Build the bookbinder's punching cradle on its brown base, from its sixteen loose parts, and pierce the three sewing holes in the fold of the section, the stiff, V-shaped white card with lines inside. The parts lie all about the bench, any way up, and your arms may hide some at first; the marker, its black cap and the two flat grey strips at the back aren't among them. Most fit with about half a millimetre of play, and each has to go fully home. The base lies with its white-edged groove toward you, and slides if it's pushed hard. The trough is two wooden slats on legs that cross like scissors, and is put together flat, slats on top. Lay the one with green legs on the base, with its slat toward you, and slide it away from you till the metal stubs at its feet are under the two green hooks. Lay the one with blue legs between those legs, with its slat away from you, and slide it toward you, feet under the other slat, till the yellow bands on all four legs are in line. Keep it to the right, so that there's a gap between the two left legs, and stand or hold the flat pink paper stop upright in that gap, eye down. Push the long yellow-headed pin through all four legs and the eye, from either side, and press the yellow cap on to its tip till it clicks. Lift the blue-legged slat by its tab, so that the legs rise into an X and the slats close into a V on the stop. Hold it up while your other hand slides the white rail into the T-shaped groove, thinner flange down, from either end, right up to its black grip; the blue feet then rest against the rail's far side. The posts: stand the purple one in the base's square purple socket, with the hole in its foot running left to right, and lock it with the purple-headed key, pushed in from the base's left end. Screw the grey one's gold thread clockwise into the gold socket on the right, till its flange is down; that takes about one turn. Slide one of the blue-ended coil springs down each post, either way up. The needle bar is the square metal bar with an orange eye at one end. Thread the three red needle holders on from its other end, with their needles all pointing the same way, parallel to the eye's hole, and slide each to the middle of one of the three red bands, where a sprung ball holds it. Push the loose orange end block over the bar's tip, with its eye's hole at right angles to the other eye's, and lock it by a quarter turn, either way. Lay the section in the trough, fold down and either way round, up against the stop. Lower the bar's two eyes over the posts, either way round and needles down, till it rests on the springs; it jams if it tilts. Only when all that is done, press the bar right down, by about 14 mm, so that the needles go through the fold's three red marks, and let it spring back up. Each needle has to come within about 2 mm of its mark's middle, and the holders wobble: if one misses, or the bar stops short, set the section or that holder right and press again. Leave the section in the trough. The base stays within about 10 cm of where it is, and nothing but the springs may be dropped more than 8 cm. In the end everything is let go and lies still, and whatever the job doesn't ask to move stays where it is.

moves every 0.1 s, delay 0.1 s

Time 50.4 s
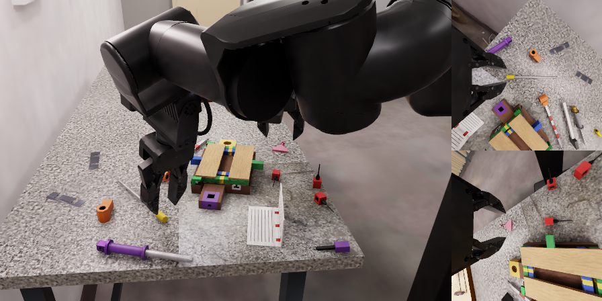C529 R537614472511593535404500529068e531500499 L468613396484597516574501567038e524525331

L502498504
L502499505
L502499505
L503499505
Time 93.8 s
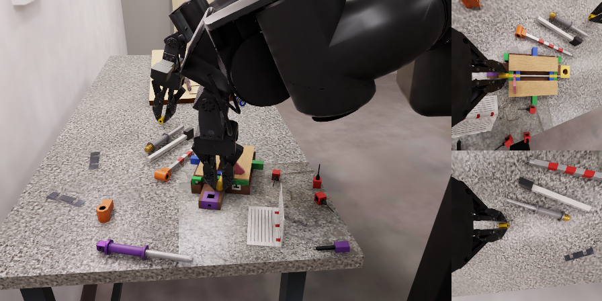C529 R450620516475597505405474519016e542517517 L496617420503597525599501485014e521522335

R522485480
R522489479
R525492478500498501490
R526494478
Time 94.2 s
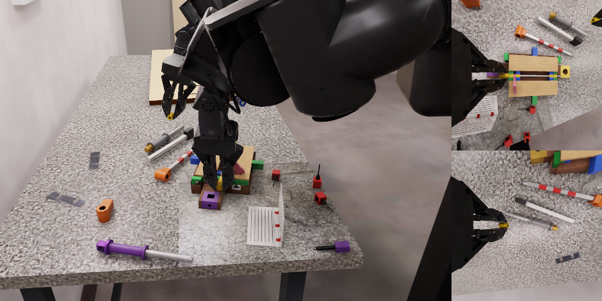C529 R459615509474596505405474518016e547511527 L496617420503597526599501485014e521522335

R526495479
R527496478
R525496478e510504509
R525496478e509506507
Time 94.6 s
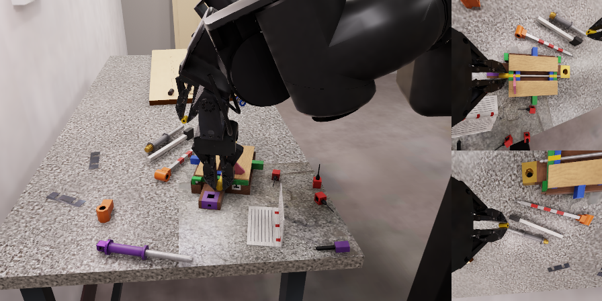C529 R470614501474596505405473517016e550510531 L496617420503597526599501485014e521522335

R529499476499499499490
R528500477
R526500478
R528501477500499500490
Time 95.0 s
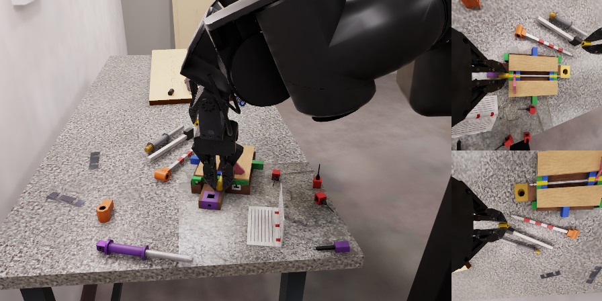C529 R481613493474597505405474517016e553512533 L496617420503597525599501485014e521522335

R528501477
R528502477
R527503477500498500490
R526503478
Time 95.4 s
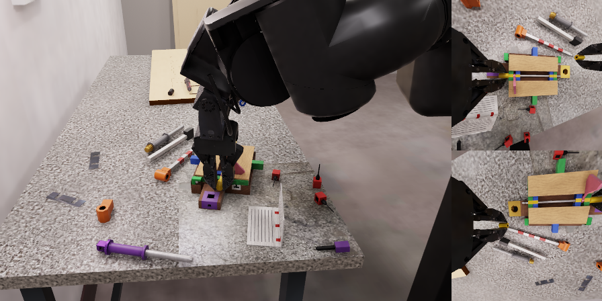C529 R492614485474596505405474516016e554515533 L496617420503597526599501485014e521522335

R516502484
R512503488
R512505490
R513506488
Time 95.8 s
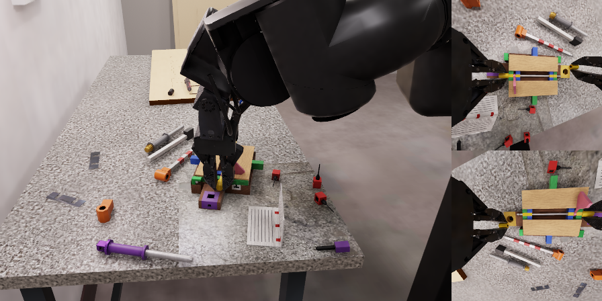C529 R498615480474596505405474515016e554518532 L496617420503597526599501485014e521522335

R510505490
R507503491
R507503493
R506502493
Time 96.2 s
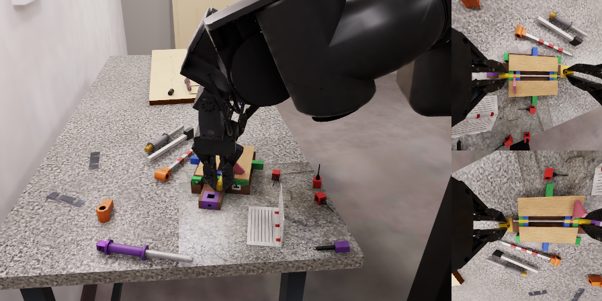C529 R502617477474597505405474515017e555522531 L496617420503597526599501485014e521522335

R506502494
R506502493
R505502495
R503501496e497496499
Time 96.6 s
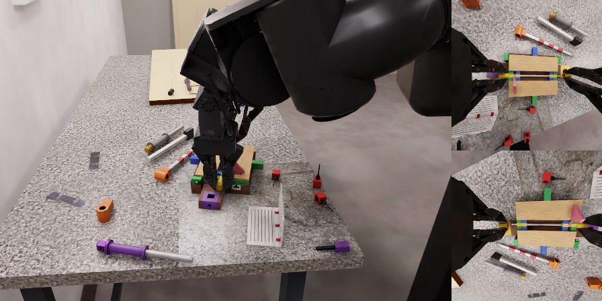C529 R504618475475597505405474515017e555523530 L496617420503597526599501485014e521522335

R500500498e496494500
R496498499
R498498499
R499499499
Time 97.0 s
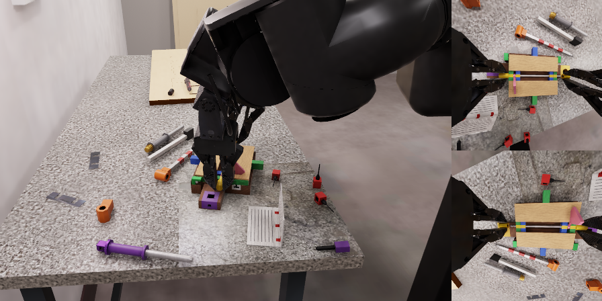C529 R505619474475597505405474515017e554523530 L496617420503597526599501485014e521522335

R498499499
R498499499
R499499499
R499499500
R499499499
R499499499
R499499499
R499499499
R498498497
R498498494501500501490
R498499495
R500501496
R500501499
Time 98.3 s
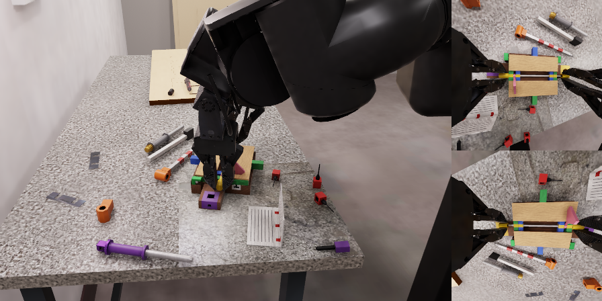C529 R504618473474596506405473515017e553523528 L496617420503597526599501485014e521522335

R499500498
R500500497e495495497
R500500496e494494497
R496498498
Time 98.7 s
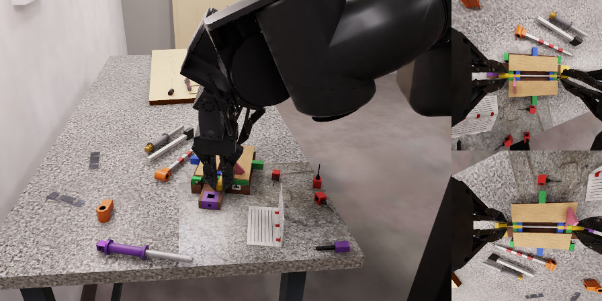C529 R505618472474596506405474515017e552523528 L496617420503597526599501485014e521522335

R497499499
hold
R499500499
hold
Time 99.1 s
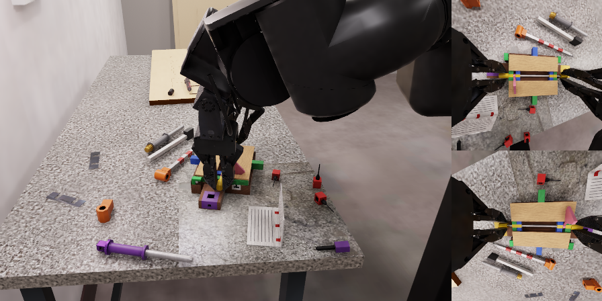C529 R504618472474596506405473515017e551522527 L496617420503597526599501485014e521522335

R500501499e496492499
R500500500e495491499
R500499500
R500499500
R500498499
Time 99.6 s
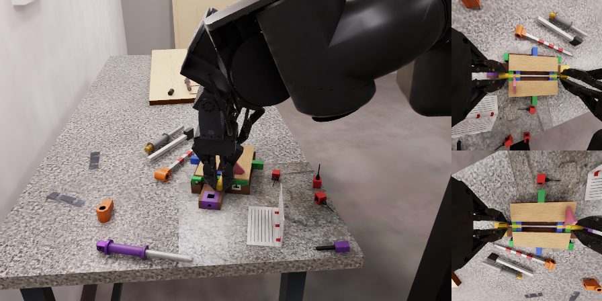C529 R504618472474596506405473515017e550520527 L496617420503597526599501485014e521522335

R499498499
R499498499e495490499
R498498499e494488499
R497499500
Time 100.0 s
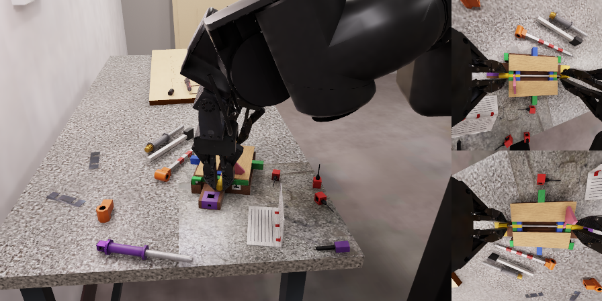C529 R504618472474596506405473515017e549519527 L496617420503597526599501485014e521522335

R497500499
R498501500
R499501500
R500501500e496492499
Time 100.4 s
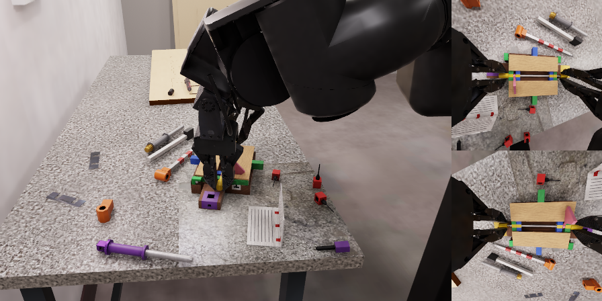C529 R504618471474596506405474515017e548517527 L496617420503597526599501485014e521522335

R501501500e495490499
R501499500
R501498500
R501498499
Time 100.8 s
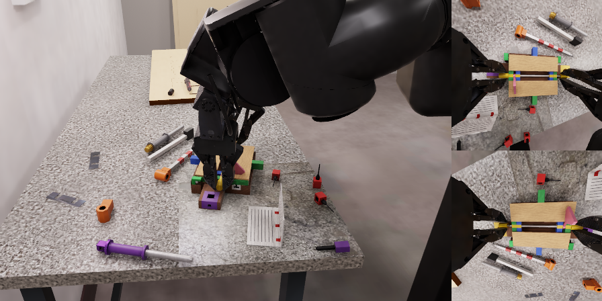C529 R504618472474596506405473515017e547515526 L496617420503597526599501485014e521522335

R500497499
R499497499e496490499
R499499499e495489498
R498500499
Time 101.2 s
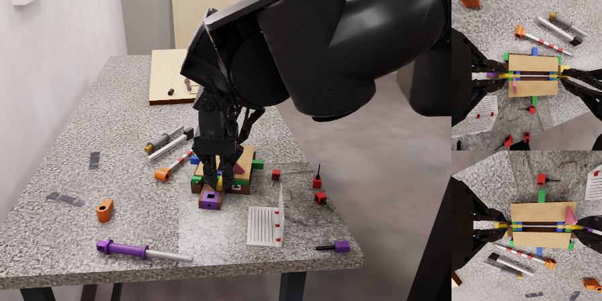C529 R504618472474596506405473515017e547513526 L496617420503597526599501485014e521522335

R498500498
R499500498
R499500497
R499500497e495494496
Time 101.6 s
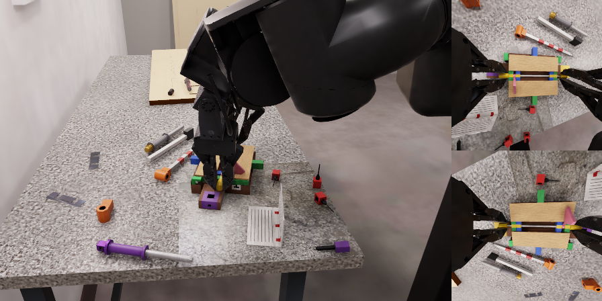C529 R504618471474596506405473515017e546512525 L496617420503597526599501485014e521522335

R499500498e496493497
hold
hold
hold
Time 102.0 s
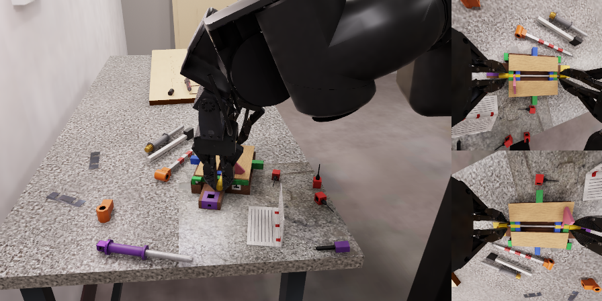C529 R504618470474596506405473515017e545511524 L496617420503597526599501485014e521522335

hold
R499499498 L500498500
R499499496 L500496500
R499498494 L499496500
R498498493 L499497500
R498498492e494493494 L500497501
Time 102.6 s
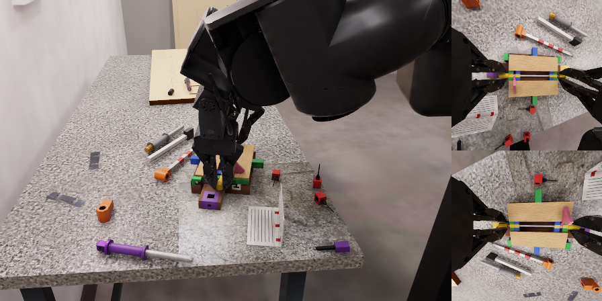C529 R504618470474596506405474515017e544511523 L496617420503597526599501485014e521522335

R499498493e494492494 L500497502
R498498496 L500497503
R498498494 L499497503
R498498494 L499497503
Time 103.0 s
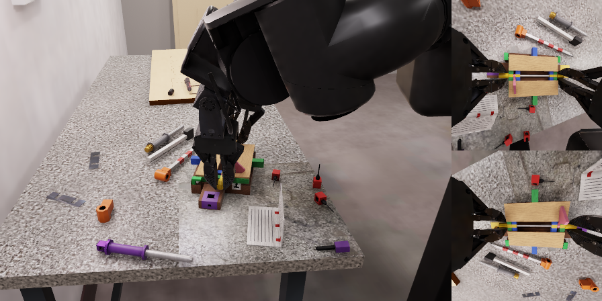C529 R504618468474596507405474515017e542509521 L496617420503597525599500486014e521522335

R498498494 L499497503
R498498494 L499497503
R498498494 L499497503
R499498494 L500498503
R499498494 L500498503
R499499494 L500498503
R499499494 L500498503
R499499494 L500498503
R499499494 L500498503
R499499494 L500498503
R499499494 L500498503
R499499494 L500498503
R499499496 L500500501
R499500497 L500502500
R500502498
R500502499
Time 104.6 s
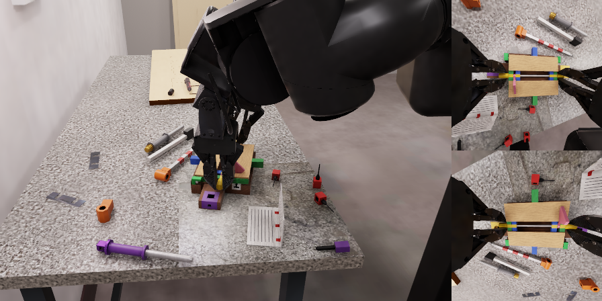C529 R504618468474596507405474515017e542509521 L496617420503597525599501485014e521522335

R500501499499499500514e499494500
R500500499499499500511e498494499
R499499500500500500508
hold
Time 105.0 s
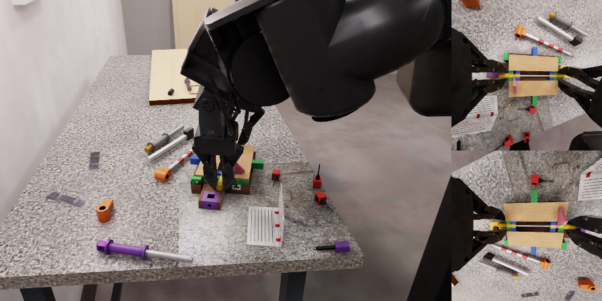C529 R503618468474596505405474515025e542508521 L496617420503597525599501485014e521522335

hold
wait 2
R505487505
R509473510
R504479508
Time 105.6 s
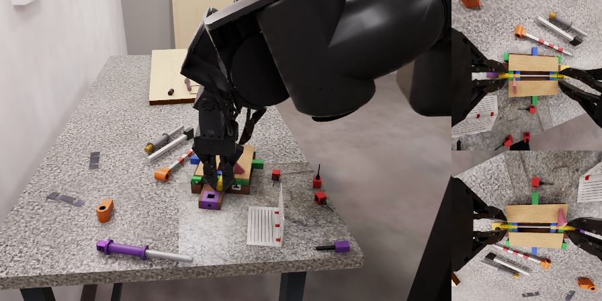C529 R505615469475597506404474515025e542507522 L496617420503597525599501485014e521522335

R499492503 L500499500500501500514
L500499500500501500511
R501500502 L500500500500500500509
R501500502 L499502497
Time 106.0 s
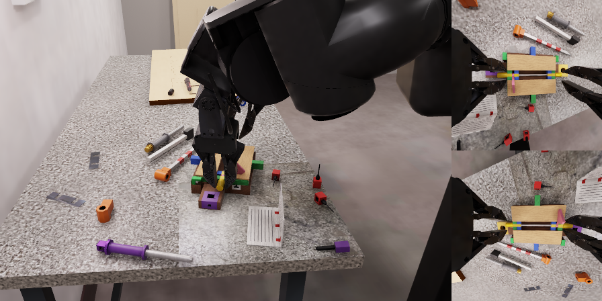C529 R505611470474596505405474515025e544504525 L497617421504596526599501484022e521522335

R501501502 L498502497
R501501501 L498502497
R501501502 L499502497
R497496508493502500500 L498488493
R493491514487504500500 L497473489
R487492527485506501500 L494479489
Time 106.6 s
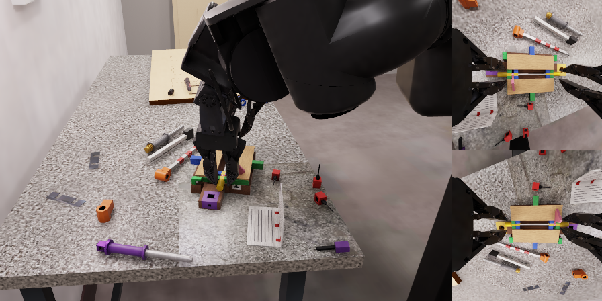C529 R504610470474597498405475518025e547503529 L497613421504596527599500484024e520521334

R483496528484506501500 L495494492
R483500534485507500505 L499503493
R480501534485507500505 L500504493
R479504535485507500509 L499504493
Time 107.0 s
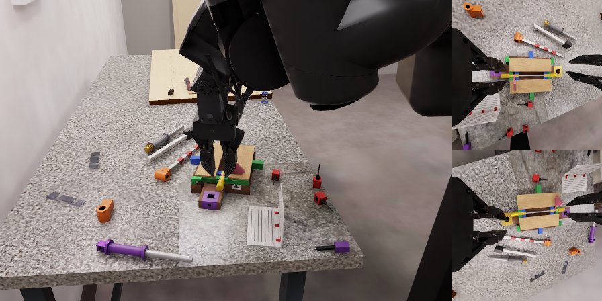C529 R497608479472593477407479530027e562500543 L496609420503596527599501484024e520518332

R479506535485507500506 L499504493
R490507524492505499500 L499504493
R490508523492505499506 L499504493
R485506519487504500506 L499504493
